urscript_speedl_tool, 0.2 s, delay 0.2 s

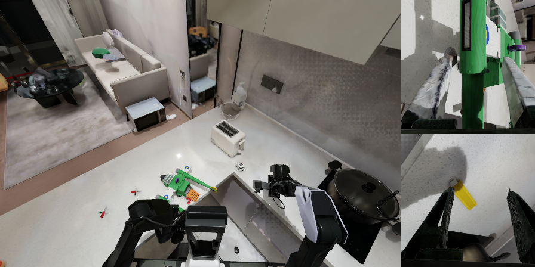R 363 827 421, 11 86 50, 9 -51 86, 51. L -164 887 345, -32 39 86, 27 -84 48, 51. Camera 966, 0 72 70, 100 0 0

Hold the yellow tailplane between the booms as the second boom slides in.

speedl(in_tool([-0.147, -0.017, 0.156, 0.67, -0.22, -0.97]), a=5) # right
rq_move(123) # right
speedl(in_tool([0.034, 0.041, -0.079, 0.03, -0.08, 0.05]), a=5) # left
rq_move(114) # left
